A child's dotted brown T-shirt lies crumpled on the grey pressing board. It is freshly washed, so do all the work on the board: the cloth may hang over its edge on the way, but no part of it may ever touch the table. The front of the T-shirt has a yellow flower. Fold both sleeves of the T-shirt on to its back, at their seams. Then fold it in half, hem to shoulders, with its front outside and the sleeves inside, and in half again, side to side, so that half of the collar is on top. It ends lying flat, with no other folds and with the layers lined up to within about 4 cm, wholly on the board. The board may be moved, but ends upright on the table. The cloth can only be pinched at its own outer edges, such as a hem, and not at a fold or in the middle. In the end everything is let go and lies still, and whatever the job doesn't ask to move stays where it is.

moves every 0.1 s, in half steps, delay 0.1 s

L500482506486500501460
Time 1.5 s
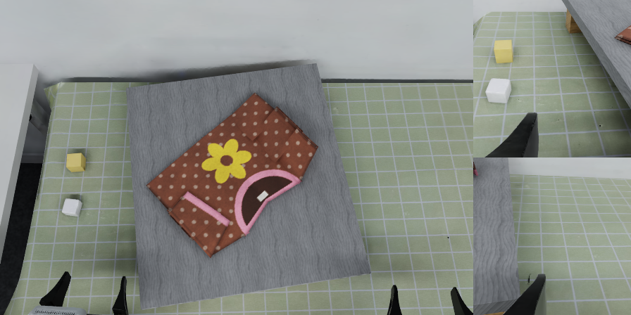C568 R587708273506534594600493496100 L436714279508537592600498492100

L500466510472500503460
L505448524458504510461
L512444533453510516480
L522458541453524526493
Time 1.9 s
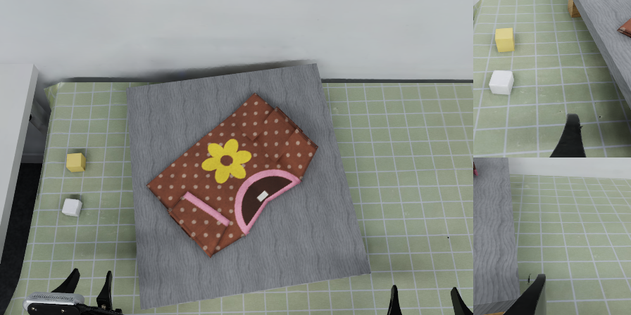C568 R587708273506534594600493496100 L437708281507552585600499492050

L528472543458536534500
L534488542464548538500
L540496540470554535500
L544498542474556533500
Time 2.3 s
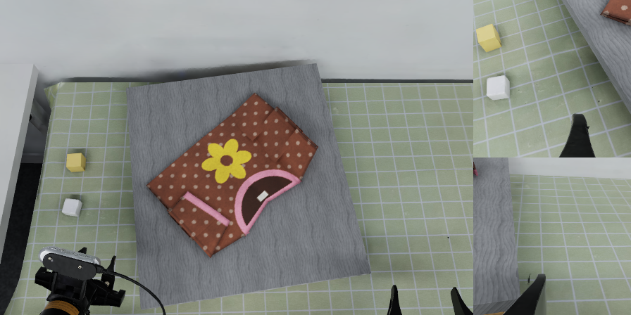C568 R587708273506534594600493496100 L441703288510572568594514470046

L546498542477558531500
L550498544479560529500
L554500542479564527500
L556500541481566523500
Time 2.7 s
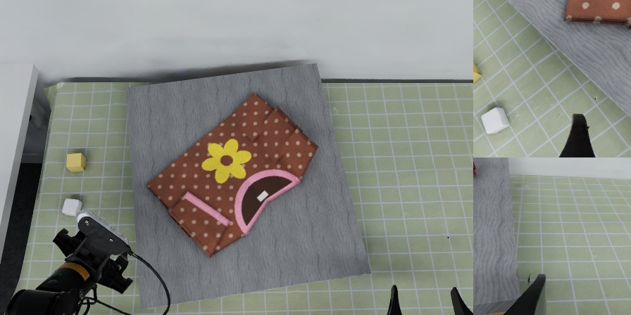C568 R587708273506534594600493496100 L447703295515583554576525440046

L558500539483568521500
L560500537485568517500
L562500535487570515500
L564504535489570513500
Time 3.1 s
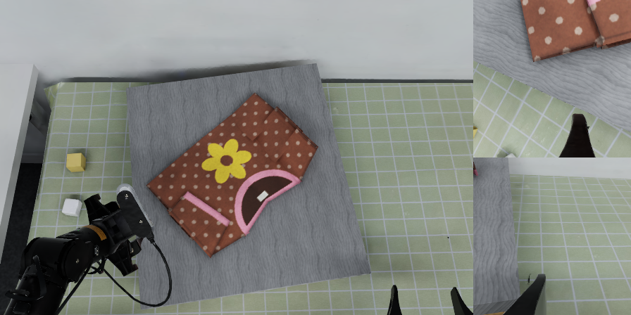C568 R587708273506534594600493496100 L454703302521590537545525414046

L566506533490572510500
L566512531490572506500
L565516527492572504500
L567522525494574502500
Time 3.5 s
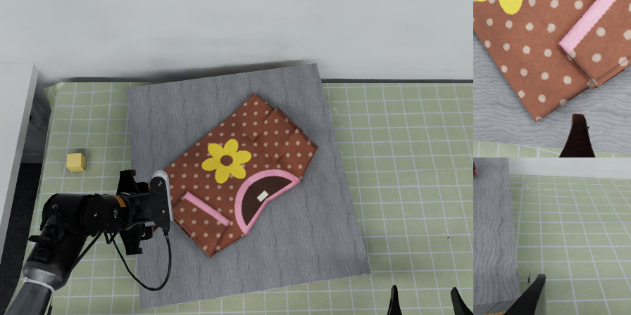C568 R587708273506534594600493496100 L463705309527593523507522403046

L569526523494574500500
L569528521496574496500
L569530517496572494500
L561528511498564492500
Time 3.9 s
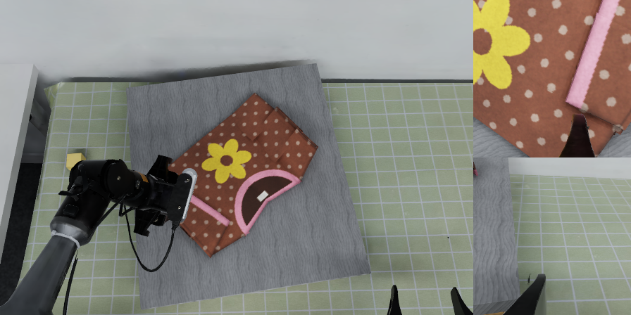C568 R587708273506534594600493496100 L473709314533594509468520408046

L554524507498554492500
L536514502498534494500
L524504497496518496500
L516500493496508496500
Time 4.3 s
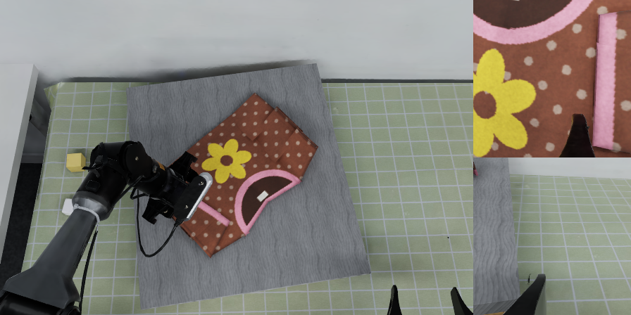C568 R587708273506534594600493496100 L479713317536593500445522419046

L514498493496504496500
L512500493
L512500493
L510500494
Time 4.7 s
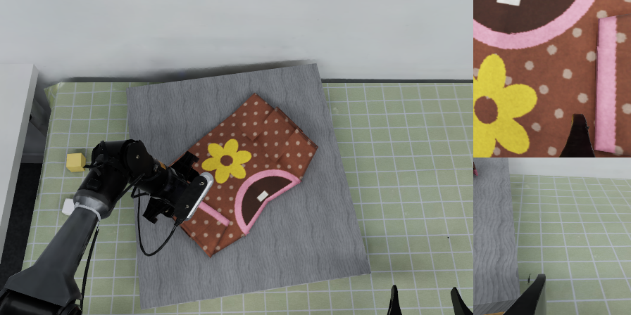C568 R587708273506534594600493496100 L479713317537593499444521420046

L506500496
hold
hold
hold
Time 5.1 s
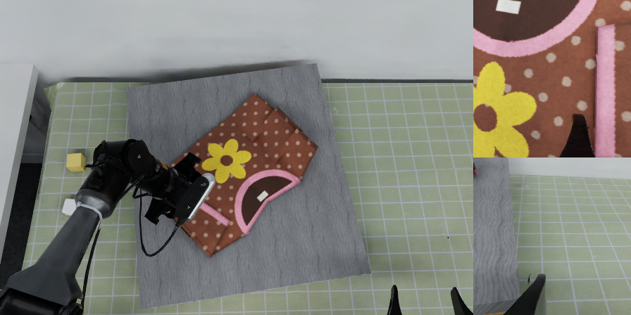C568 R587708273506534594600494496100 L480713316538592497444521420046

L504504504498498502500
L506508506
L508512506496498502500
L508514506496496504500
L508514508496496504500
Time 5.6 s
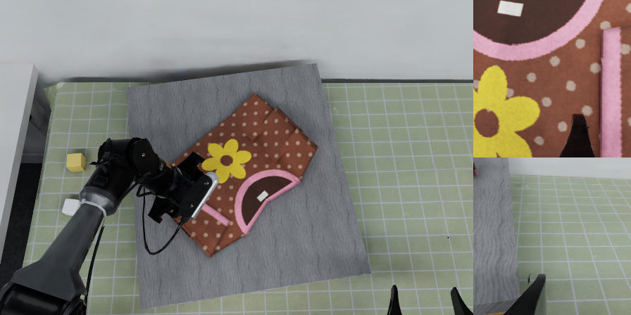C568 R587708273506534594600494496100 L482714317538592496443520420046

L506514508496496504500
L502516508496496504500
L500516506496498506500
L500518506496500506500
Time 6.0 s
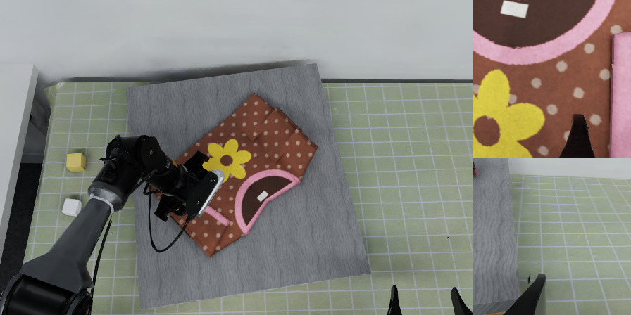C568 R587708273506534594600494496100 L484717318537593494444517419046

L500514506
L496514502
L494516500
L494516500
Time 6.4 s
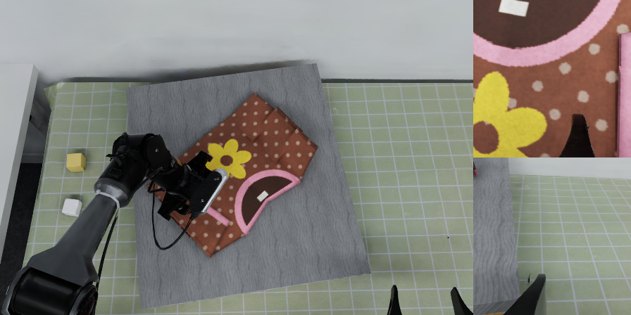C568 R587708273506534594600494496100 L485718318536593493444516419046

L494520500
L494524502
L494524502
L494524502
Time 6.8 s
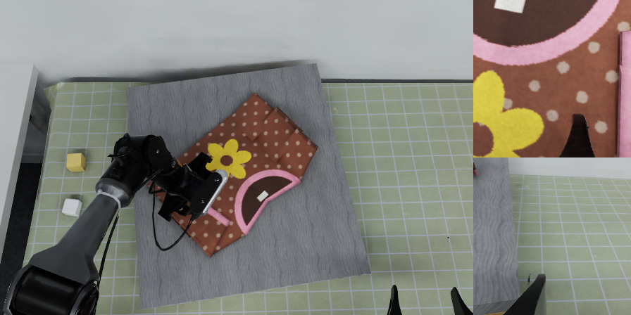C568 R587708273506534594600494496100 L485720318536593492444515418046

L494524500
L494520500
L496522500
L496524500
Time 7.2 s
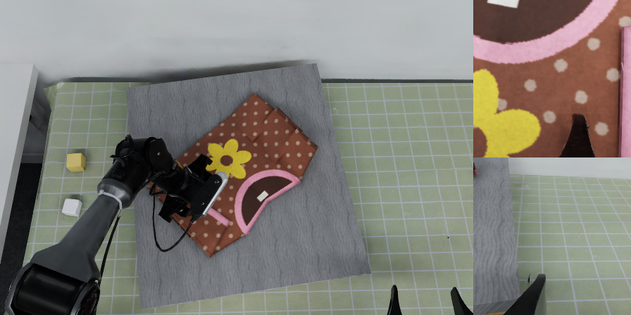C568 R587708273506534594600494496100 L485722318536593492444515419046

L500500500500500500500
hold
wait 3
L496500502502498502495
L494498504500498502495
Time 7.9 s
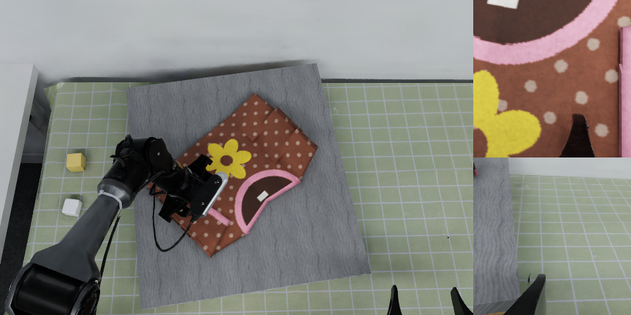C568 R587708273506534594600494496100 L485722318536593492443515419045

L494498504500498502484
L494500504502498502486
L494502502502498502485
L494500502502498502491
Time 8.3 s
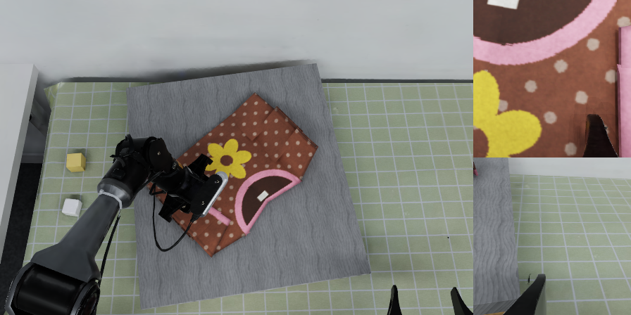C568 R587708273506534594600494496100 L485722318536593492444515419027

L494500502502498502484
L494502502500498502488
L494502500500498502495
L494500500
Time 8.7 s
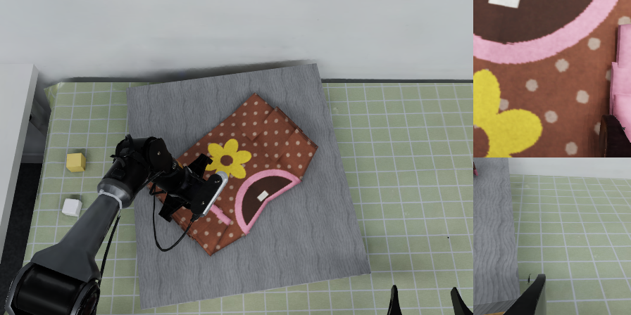C568 R587708273506534594600494496100 L485722318536593493444515419012

L496500500
hold
L498498502500500500489
hold
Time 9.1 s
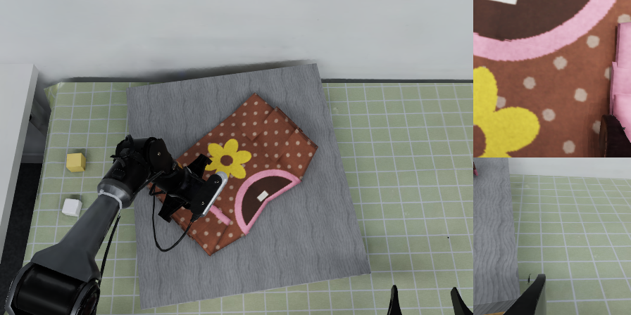C568 R587708273506534594600494496100 L484723318535593493444515418012

hold
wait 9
L504498498500488500490
L508496498498474502490
L512492499496454502490
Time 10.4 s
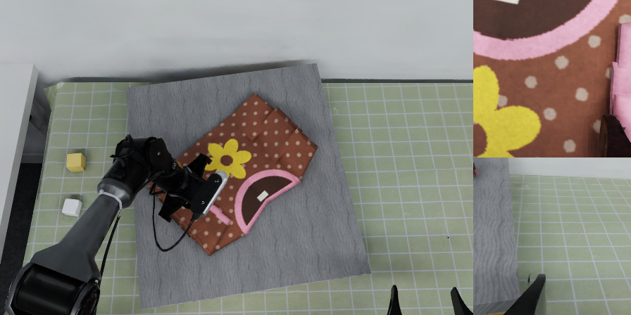C568 R587708273506534594600494496100 L484722318535593493446514417012

L518488497496444502490
L522488497496436502490
L524488497496434500490
L538490492498432500490
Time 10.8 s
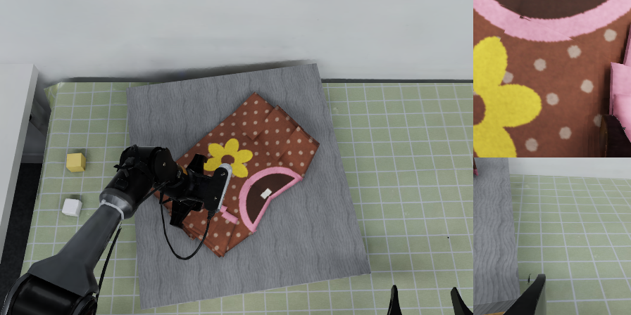C568 R587708273506534594600494496100 L486721317533594500473510404012

L551492488500432500490
L567494485500432498490
L575494482500432498490
L580494488498432496490
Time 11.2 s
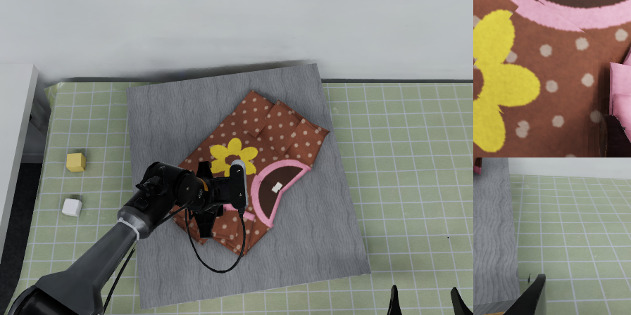C568 R587708273506534594600494496100 L495720315528595510509508401012

L582492494496432494490
L586492504496432492490
L588498508494432492490
L593502512496434496490
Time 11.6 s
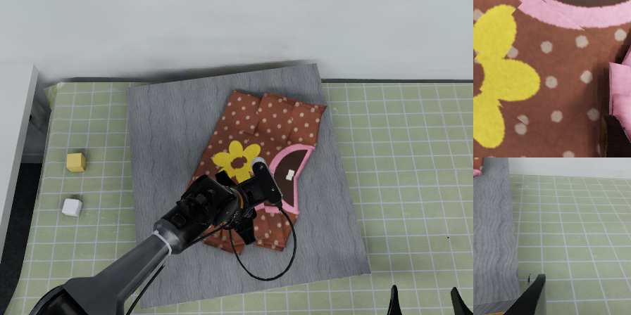C568 R587708273506534594600494496100 L508719313523596518545506411012

L597502514500434500490
L587502516504442504490
L575500515504452504490
L545502510504470502490
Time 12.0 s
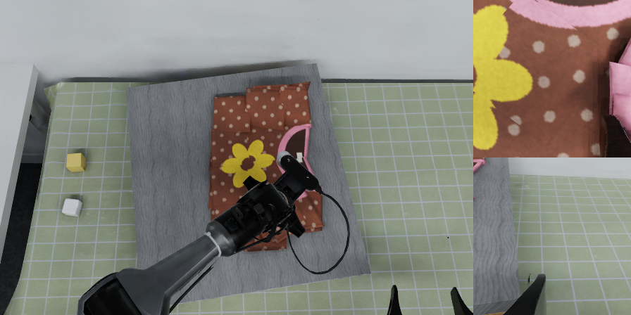C568 R587708273506534594600494496100 L524719315514596525572507431012

L520502505502484502490
L506502502502494500490
L504500502
L506500502
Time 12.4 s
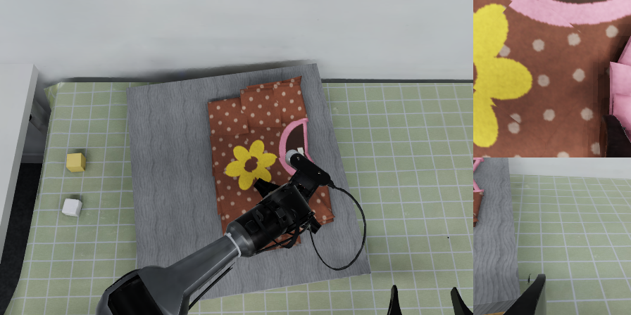C568 R587708273506534594600494496100 L527720316510596527578509439012

L506500502
L506500502
L506500500
L504500500
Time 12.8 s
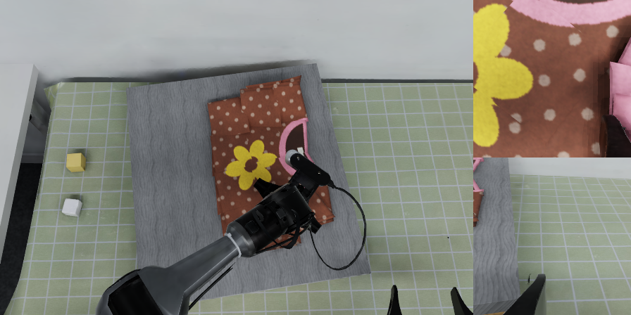C568 R587708273506534594600494496100 L527720316510596527579509439012

L504502502
hold
hold
hold
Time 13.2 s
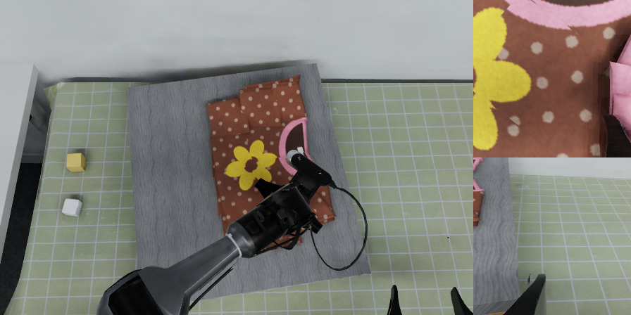C568 R587708273506534594600494496100 L528720316511595528579509439012

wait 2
L498494496506510502490
L496488494514520505490
L493476488526536507490
L495460486536546506490
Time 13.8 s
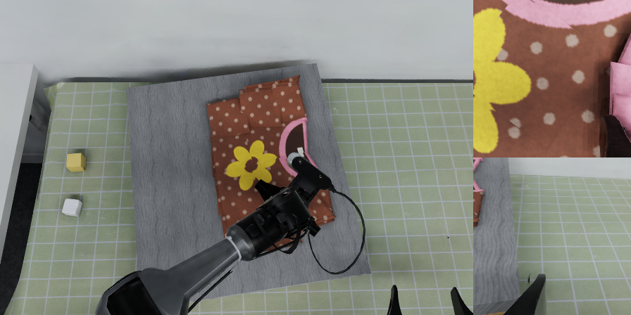C568 R587708273506534594600494496100 L527721316510595531575513435012

L503444474544548504490
L508436464548546504490
L519436441552540506490
L529440425554534507490
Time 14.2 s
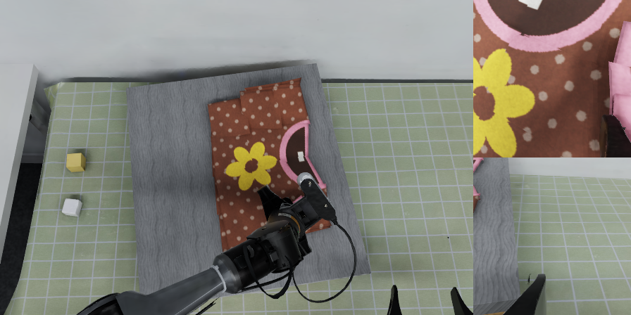C568 R587708273506534594600494496100 L527714311517586548554533422012

L532464418555530513490
L532484418553526518490
L523506435547520520490
L512518451541514520490
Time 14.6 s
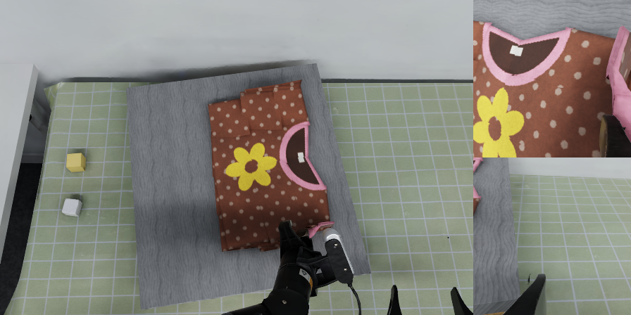C568 R587708273506534594600494496100 L534710297524570567534558427012

L501516478525504515490
L494508494512500509490
L488500505506496504490
L488496507504496502490
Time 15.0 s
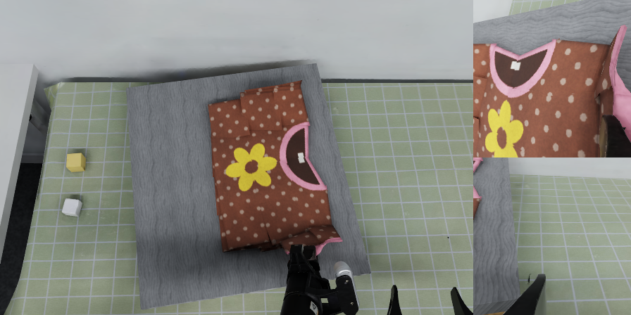C568 R587708273506534594600494496100 L536712292524563574526569433012

L488496507504496502490
L488496507502496502490
L490498504
L494498504
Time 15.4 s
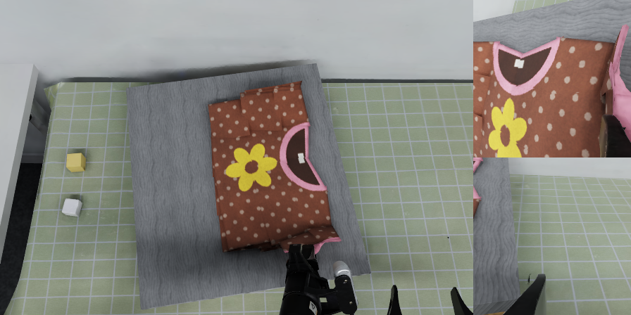C568 R587708273506534594600494496100 L535712292523562575526570434012

L496498502
L498496502
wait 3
L498498500500498500514
L498498502500498500512
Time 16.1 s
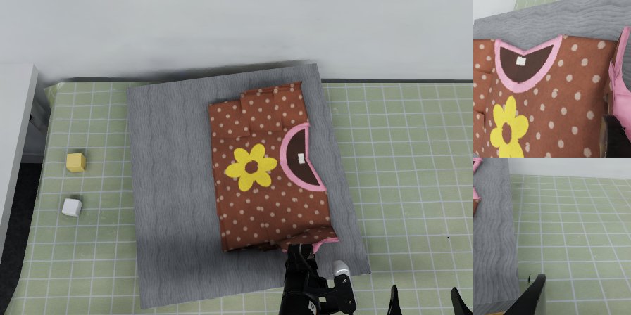C568 R587708273506534594600494496100 L535712292522562575526571434013

L500498500500500500509
hold
hold
hold
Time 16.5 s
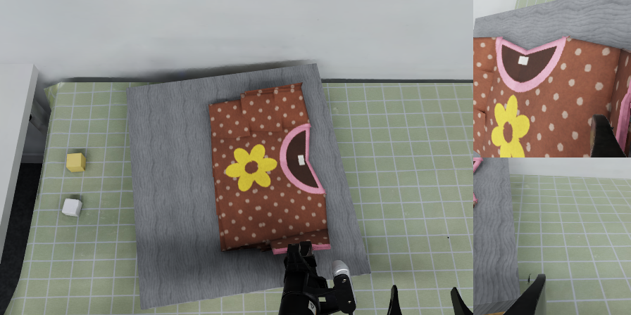C568 R587708273506534594600494496100 L535712292522562576526571434023

L502500500500500500521
L502500500500500500521
L500500500500500500510
hold
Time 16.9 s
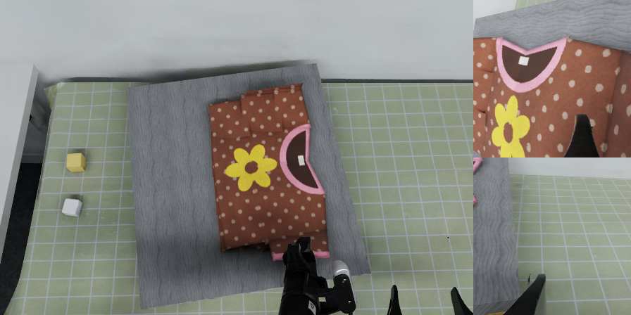C568 R587708273506534594600494496100 L535712292522562576526571434043

hold
hold
L499496488
L499494474
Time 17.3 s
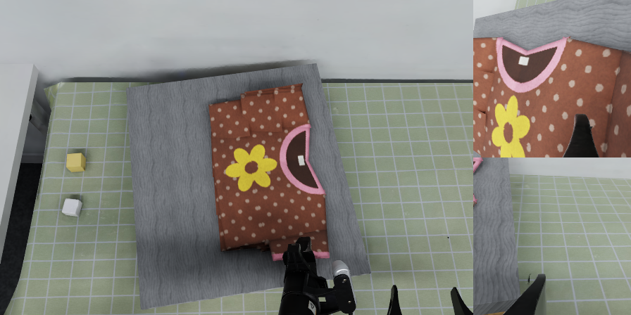C568 R587708273506534594600494496100 L535712292522562576526571434044

L498490456
L495490442
R500484504496500500475 L467494478494492500500
R502466508490502500475 L439498517490482500500
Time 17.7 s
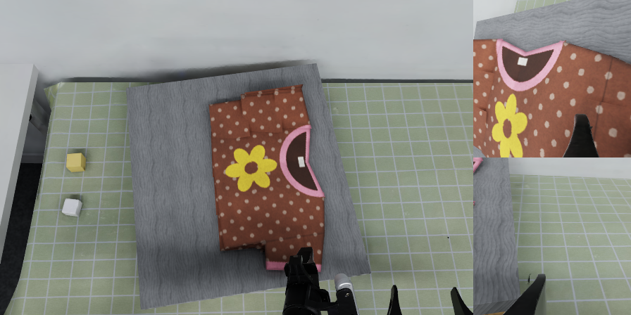C568 R587708273506534594600494496094 L535710286522562576526571434044

R505450516484502501460 L401502557482472503500
R505446524478502501469 L374502580478464505500
R506464536474502501483 L356504579474462503500
R504482546472502501500 L351504571472462499500
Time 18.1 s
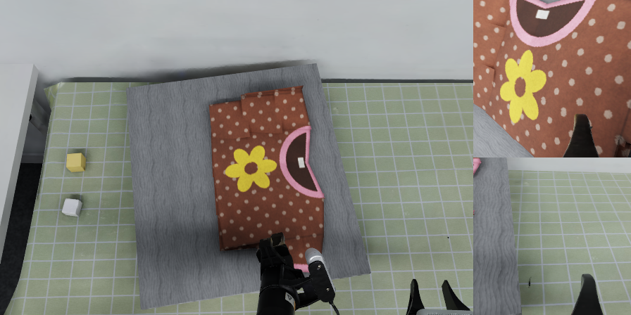C568 R587701276506543590600495496048 L519708295510568572536565433044

R499496562472502503500 L348506555472462493500
R496498576472500505500 L348506543471462489500
R483496599474500507500 L347506527473462485500
R473494615474498507500 L347504517473462481500
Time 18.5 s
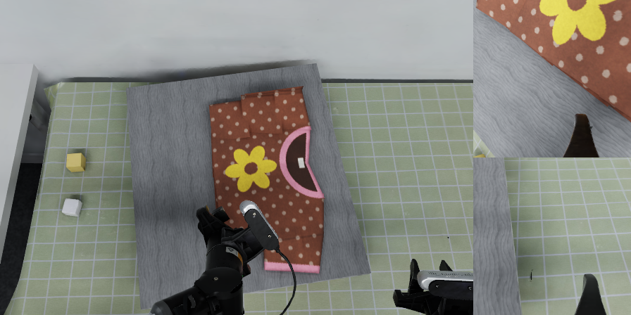C568 R587701286505560580600497496046 L492707305496578562555553436044

R460496634474498511500 L350502501475460477500
R451498644472498509500 L355502491479460473500
R437502647470498509500 L371500480485462469500
R427506642468500509500 L383500473488464467500
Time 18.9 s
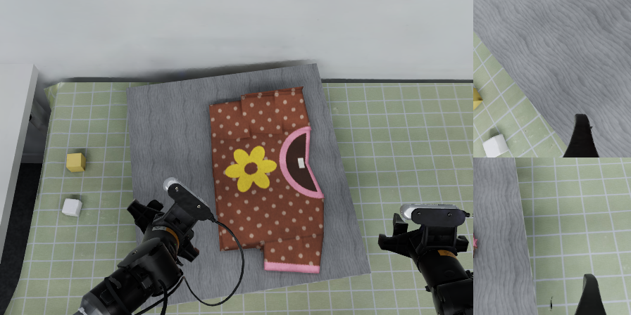C568 R580701308501573569600501498046 L466705306493587550576537447044

R416510632468502507500 L398498469494466466500
R406512627466504506500 L410496466500466466500
R395514615466504504500 L422494464507468468500
R389516603466504502500 L428492463510466467500
